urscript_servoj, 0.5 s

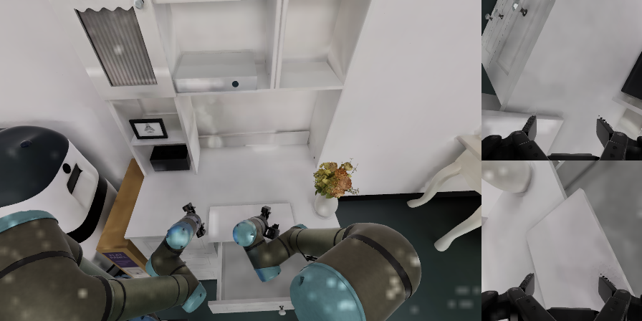R joints 119 -78 137 -172 -123 -40, 414 -93 76, 54 -32 -78, -70 35 -63, 84. L joints 43 -91 154 -185 -61 26, 447 209 94, 67 0 -75, 67 43 60, 79. Camera -75 13 988, 69 -1 -72, -4 -100 -2
servoj([2.0747, -1.3565, 2.3949, -3.0097, -2.1505, -0.6976]) # right
rq_move(11) # right
servoj([0.7510, -1.5838, 2.6908, -3.2308, -1.0714, 0.4595]) # left
rq_move(26) # left

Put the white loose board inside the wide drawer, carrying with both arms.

servoj([2.1688, -1.1651, 2.5268, -3.3888, -2.2670, -0.9927]) # right
rq_move(12) # right
servoj([0.3175, -1.5537, 2.8028, -3.0992, -0.8937, 0.3848]) # left
rq_move(25) # left
